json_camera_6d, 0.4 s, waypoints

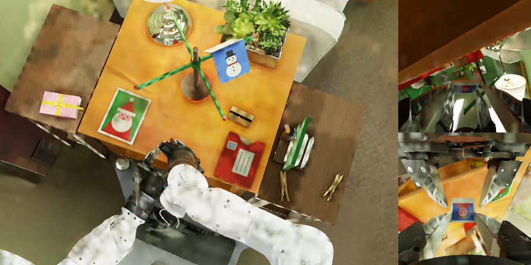R -49 39 1276, -6 -33 94, -77 -59 -26, 53. L -72 58 1294, 54 -82 20, -77 -58 -27, 72. Camera 1336, 0 -22 -98
{"right": {"position": [-0.049, 0.039, 1.276], "rotation": [-0.640, 0.738, 0.216, -0.766, -0.588, -0.260], "gripper": 0.053}, "left": {"position": [-0.072, 0.058, 1.294], "rotation": [-0.335, 0.009, 0.942, -0.770, -0.579, -0.268], "gripper": 0.072}}

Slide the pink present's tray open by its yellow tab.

{"right": {"position": [-0.049, 0.039, 1.276], "rotation": [-0.640, 0.737, 0.216, -0.765, -0.588, -0.262], "gripper": 0.012}, "left": {"position": [-0.092, 0.088, 1.289], "rotation": [-0.340, 0.013, 0.940, -0.768, -0.581, -0.269], "gripper": 0.075}}
